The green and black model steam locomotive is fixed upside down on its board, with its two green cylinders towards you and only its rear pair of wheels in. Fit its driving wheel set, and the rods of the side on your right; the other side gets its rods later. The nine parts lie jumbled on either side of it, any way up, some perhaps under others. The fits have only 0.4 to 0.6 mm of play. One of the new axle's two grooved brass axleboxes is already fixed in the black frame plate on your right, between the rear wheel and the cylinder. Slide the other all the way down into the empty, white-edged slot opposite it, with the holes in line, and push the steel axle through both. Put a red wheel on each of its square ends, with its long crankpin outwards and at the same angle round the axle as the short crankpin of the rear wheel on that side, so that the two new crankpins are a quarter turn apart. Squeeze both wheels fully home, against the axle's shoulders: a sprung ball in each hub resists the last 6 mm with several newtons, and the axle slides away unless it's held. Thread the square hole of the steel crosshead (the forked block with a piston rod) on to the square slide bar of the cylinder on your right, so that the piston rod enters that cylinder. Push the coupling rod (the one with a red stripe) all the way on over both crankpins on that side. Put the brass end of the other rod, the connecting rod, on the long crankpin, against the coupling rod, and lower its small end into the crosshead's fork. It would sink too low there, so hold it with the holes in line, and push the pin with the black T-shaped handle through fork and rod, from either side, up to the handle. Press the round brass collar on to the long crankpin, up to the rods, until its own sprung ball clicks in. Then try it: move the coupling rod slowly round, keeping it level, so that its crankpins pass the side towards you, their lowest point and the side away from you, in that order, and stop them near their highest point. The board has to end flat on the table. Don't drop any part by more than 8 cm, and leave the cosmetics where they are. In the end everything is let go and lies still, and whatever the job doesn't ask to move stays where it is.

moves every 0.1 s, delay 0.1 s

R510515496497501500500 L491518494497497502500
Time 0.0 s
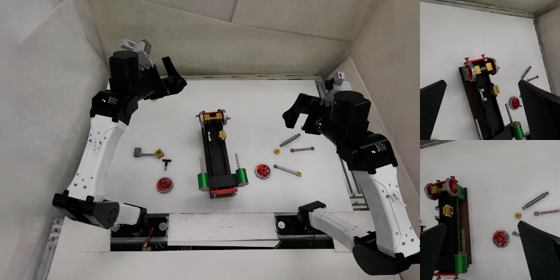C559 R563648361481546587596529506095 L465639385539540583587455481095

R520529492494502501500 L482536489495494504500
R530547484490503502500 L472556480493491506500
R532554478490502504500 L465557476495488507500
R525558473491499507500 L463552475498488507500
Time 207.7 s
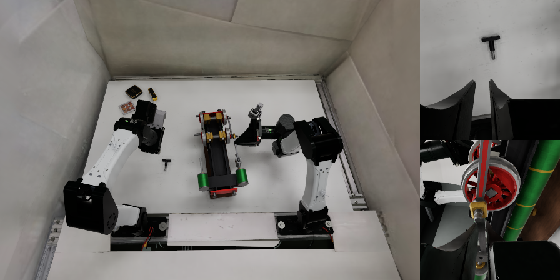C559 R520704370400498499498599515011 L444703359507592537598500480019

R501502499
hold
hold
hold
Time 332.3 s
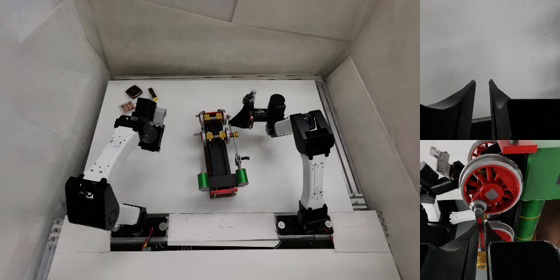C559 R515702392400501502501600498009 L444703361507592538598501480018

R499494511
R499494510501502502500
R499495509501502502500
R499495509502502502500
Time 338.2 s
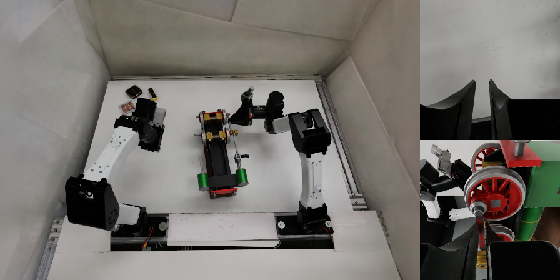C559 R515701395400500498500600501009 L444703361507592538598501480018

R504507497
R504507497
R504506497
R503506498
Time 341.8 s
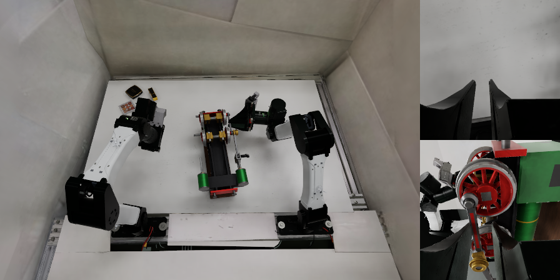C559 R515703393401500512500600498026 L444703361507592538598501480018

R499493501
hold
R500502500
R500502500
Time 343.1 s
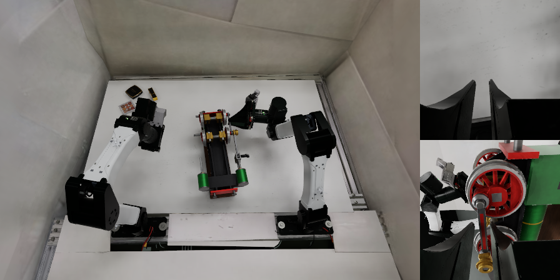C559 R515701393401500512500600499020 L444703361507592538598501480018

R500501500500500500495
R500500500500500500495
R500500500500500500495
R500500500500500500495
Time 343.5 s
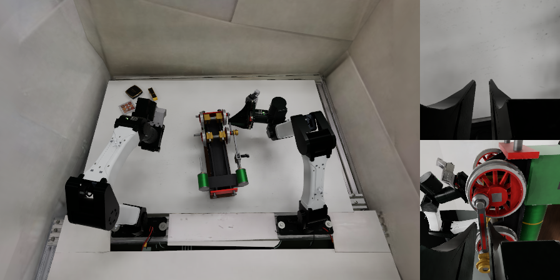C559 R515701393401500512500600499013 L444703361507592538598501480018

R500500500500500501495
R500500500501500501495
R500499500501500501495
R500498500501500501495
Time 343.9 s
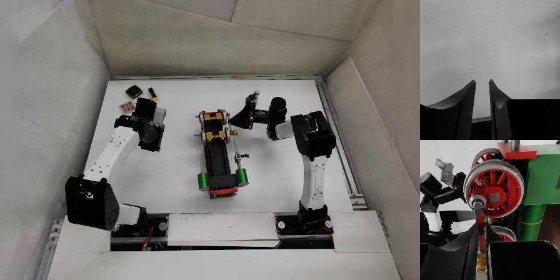C559 R515701393401501513500600499009 L444703361507592538598501480018

R500498500501500501495
R500498500501500501495
R500498500501499501508
hold
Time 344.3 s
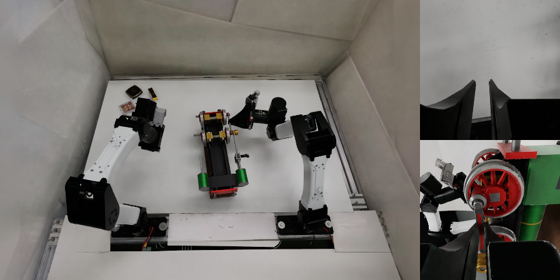C559 R515701393401500513500600500008 L444703361507592538598501480018

hold
hold
hold
hold
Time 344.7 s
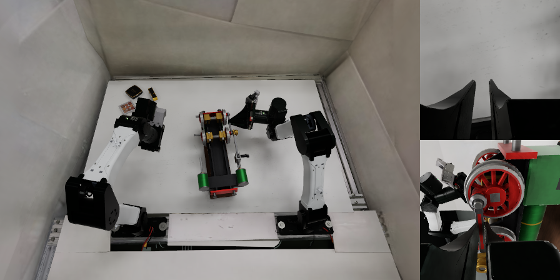C559 R515701393401500513500600499008 L444703361507592538598501480018

R499500500
R498501500
R498501499
R499501498
R499501496
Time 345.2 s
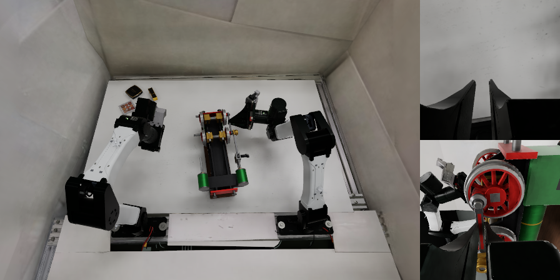C559 R515701393401499513499600500008 L444703361507592538598501480018

R499501495
R499502494
R499502493
R499503492
R500504491
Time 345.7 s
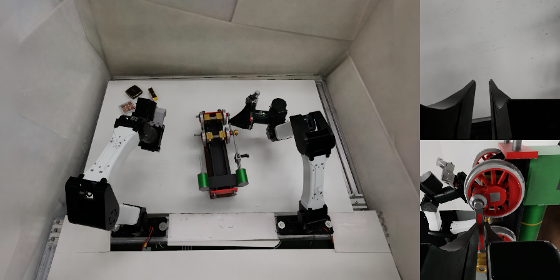C559 R515701393401499513499600500009 L444703361507592538598501480018

R499505490
R499506490
R499506490
R499507490
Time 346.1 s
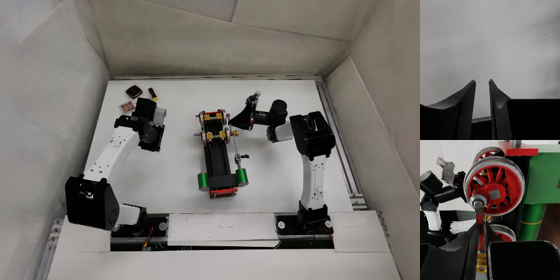C559 R515702392401498514499600501009 L444703361507592538598501480018

R499508490
R499510490499498498500
R499511490499497498500
R499512490499497498500
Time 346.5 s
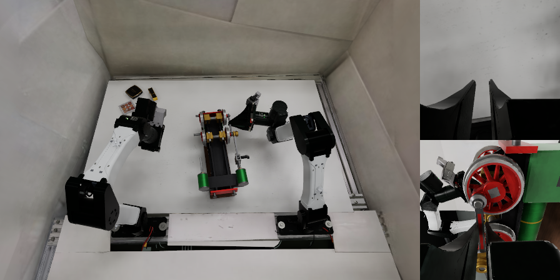C559 R515702392401498514498600501009 L444703361507592538598501480018

R499513490499497498500
R499514489499497498500
R499516489499498498500
R499517489499498498500
R499518490498497498500
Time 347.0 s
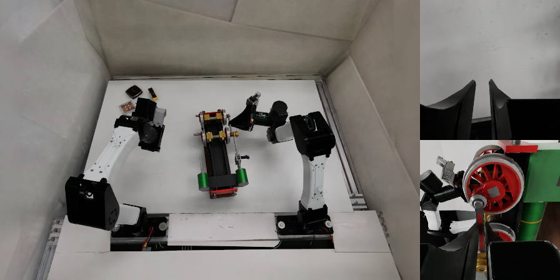C559 R515702392401498514498600501009 L444703361507592538598501480018

R499519491498497498500
R499520492498497498500
R499521492497497498500
R499523493496497498500
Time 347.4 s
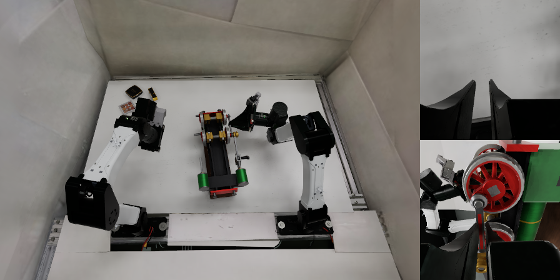C559 R515702391401497514498600503009 L444703361507592538598501480018

R498524494496498497500
R498524495496498497500
R499525496496498497500
R499526498496499497500
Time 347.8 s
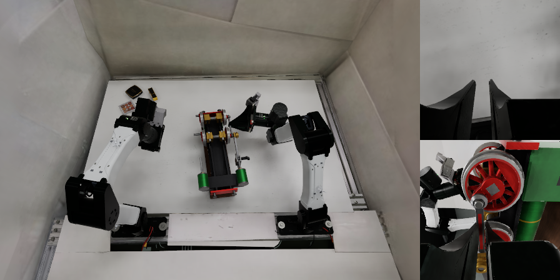C559 R515702391401496513497600504009 L444703361507592538598501480018

R499526499495499497500
R499526501495499497500
R499525504495500497500
R499524505495501497500
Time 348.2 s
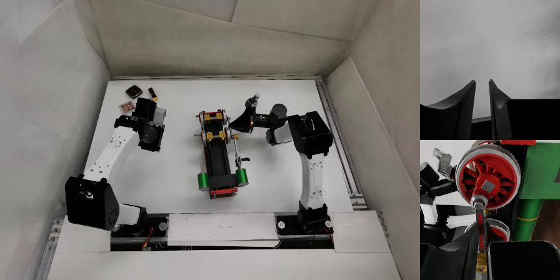C559 R515704390401496510497600504009 L444703361507592538598501480018

R499524507495502497500
R499525508494503497500
R499525509494503497500
R499525509494504497500
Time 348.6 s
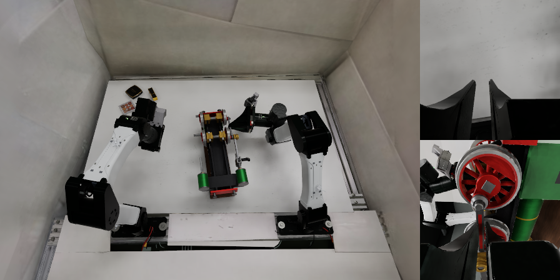C559 R515704390400496507496600505009 L444703361507592538598501480018

R499525509493504497500
R499525508493505497500
R499525509493505497500
R499525509493505496500
R499525509493505496500
R499525509493505497500
R499525509493505497500
R499525506492505496500
R500525504491506496500
R500526501490506496500
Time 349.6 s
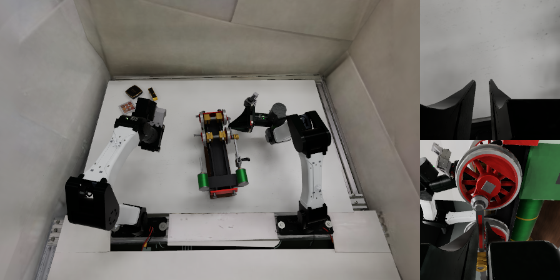C559 R515704390400496506496600506009 L444703361507592538598501480018

R500526499489506496500
R500525497488506496500
R501523496489505496500
R501520494490504496500
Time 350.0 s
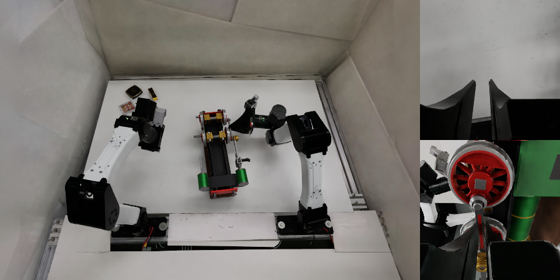C559 R515706389400497509497600502009 L444703361507592538598501480018

R501518492490503496500
R500518493491502496500
R500517495491501496500
R500518496492500496500
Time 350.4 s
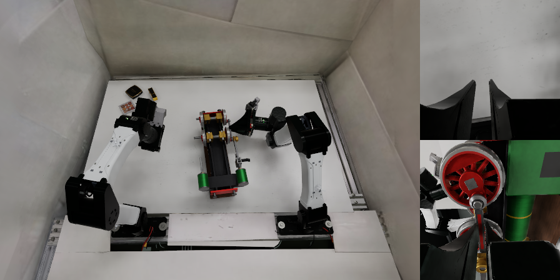C559 R516707389401497513497600499009 L444703361507592538598501480018

R500519498492500496500
R500519498492500496500
R500518498492500496500
R500518498492500496500
R500518498492500496500
R500518498493500496500
R500518498493500496500
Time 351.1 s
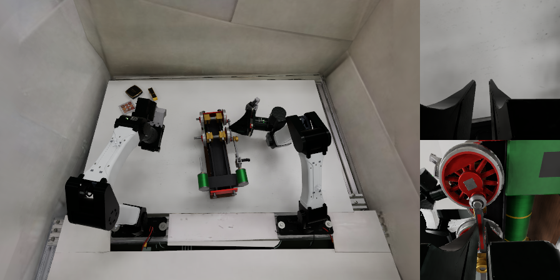C559 R516708390401498513498600498009 L444703361507592538598501480018

R500517497492500497500
R500516497492499497500
R500514496492499498500
R500513496492499498500
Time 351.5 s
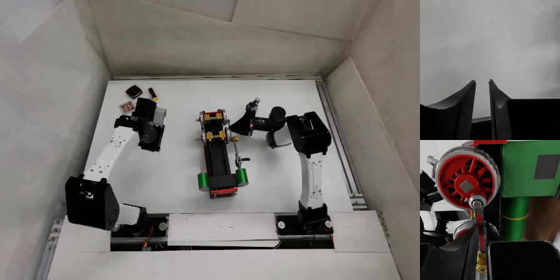C559 R516709390401499515499600499009 L444703361507592538598501480018

R500512495492498498500
R500512495493498498500
R500511494493498498500
R500511494493498498500
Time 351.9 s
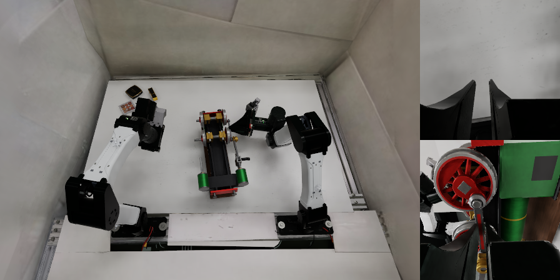C559 R516709390401499515499600499009 L444703361507592538598501480018

R500511494493498499500
R500511494493498499500
R500511494493497499500
R500511495493497499500
R499511495493497499500
R499512497494497499500
R499512499494497499500
R499512501495497499500
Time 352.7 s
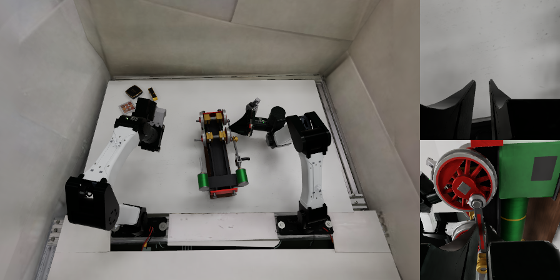C559 R515710391401499515499600498009 L444703361507592538598501480018

R499512502496497499500
R499511503497498499500
R499510505498498499500
R499509506
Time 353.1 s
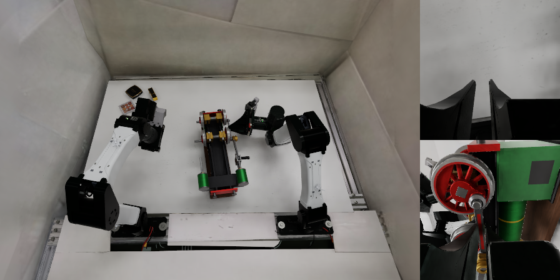C559 R515710392401500513499600498009 L444703361507592538598501480018

R499509507499499499500
R499509508500500500500
R499508510
R499508511500501500500
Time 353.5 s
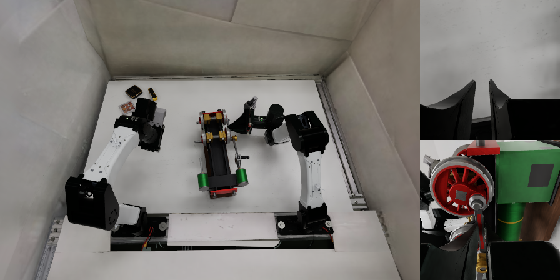C559 R515710392401499510499600500009 L444703361507592538598501480018

R499507512500501500500
R499506513
R499506514499503500500
R499505516499504500500
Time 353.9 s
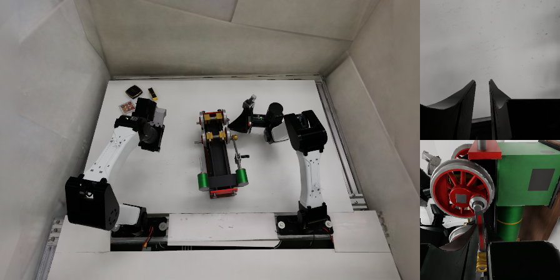C559 R515711393400499507499600502009 L444703361507592538598501480018

R499504517499504500500
R499502518499505500500
R499501519500506500500
R500500519500506500500
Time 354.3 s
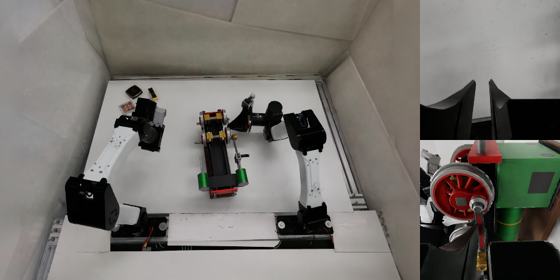C559 R514711394400499504499600501009 L444703361507592538598501480018

R500498520501506500500
R499497520501506500500
R500495520501507500500
R500494520502507501500
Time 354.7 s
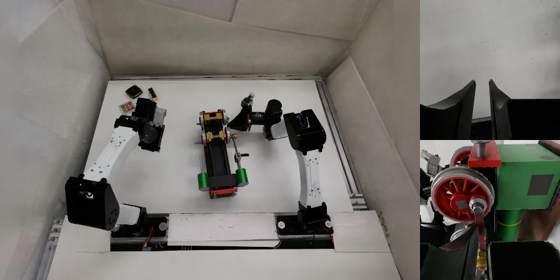C559 R514710395400500503500600501009 L444703361507592538598501480018

R500493520502507501500
R500493520502507501500
R500494519502508501500
R500494519502508501500
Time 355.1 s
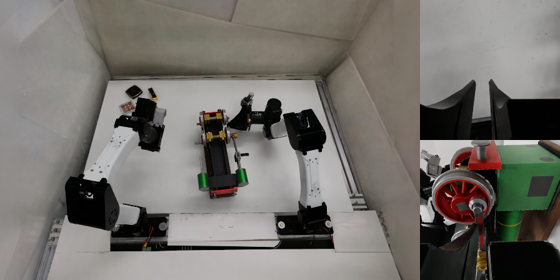C559 R514710395400500502500600500009 L444703361507592538598501480018

R500494518503508501500
R500494518503508501500
R500494518503508501500
R500495516502508501500
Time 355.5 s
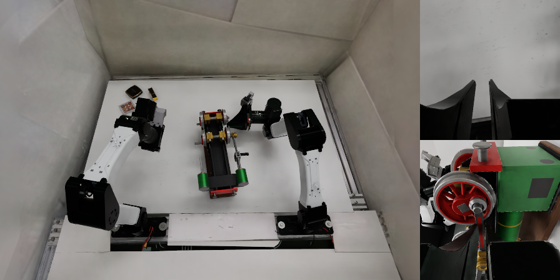C559 R514710396400500502500600501009 L444703361507592538598501480018

R500496514502507501500
R499497511501506501500
R499497511501506501500
R499497510501506501500
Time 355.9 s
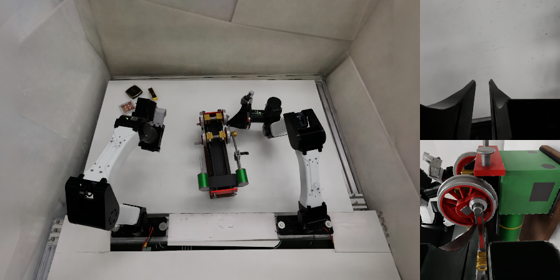C559 R514709397400500503500600502009 L444703361507592538598501480018

R500498510501506501500
R500498509501506501500
R499499509501506501500
R499498509501505501500
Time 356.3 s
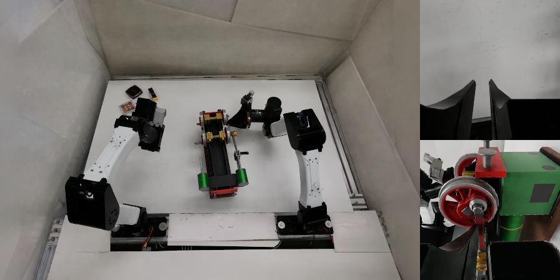C559 R514709397400500503500600502009 L444703361507592538598501480018

R499497510501505501500
R499496511501505501500
R499495511502504501500
R499493511502504501500
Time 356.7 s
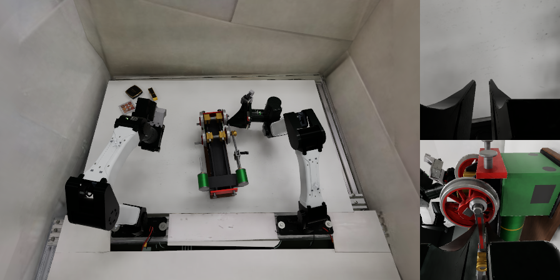C559 R514709397400499503499600502009 L444703361507592538598501480018

R500492511502504501500
R500491510502504501500
R500490510502504501500
R500488509502503501500
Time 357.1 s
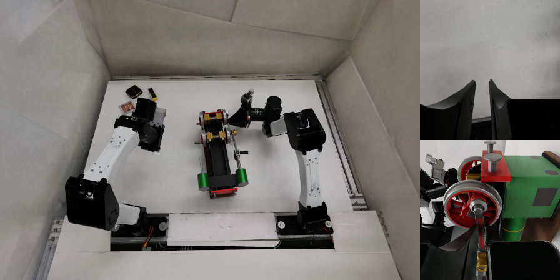C559 R513708398400499503499600503009 L444703361507592538598501480018

R500487509502503501500
R500485508502503501500
R500483507502503501500
R500482506502503501500
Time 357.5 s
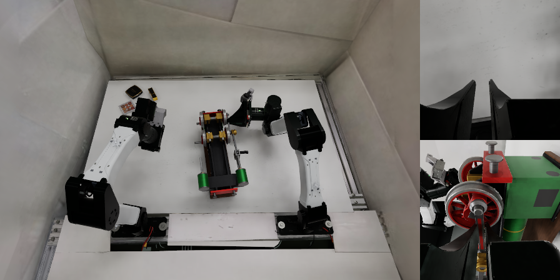C559 R513708398400499503499600503009 L444703361507592538598501480018

R500480505502503501500
R500478504502503501500
R501476503503502501500
R501474501503502501500
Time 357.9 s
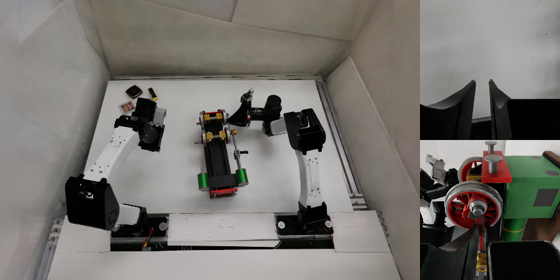C559 R513708398400499503499600502009 L444703361507592538598501480018

R500473500503502501500
R500472498504502501500
R500472497504501501500
R501473496505501501500
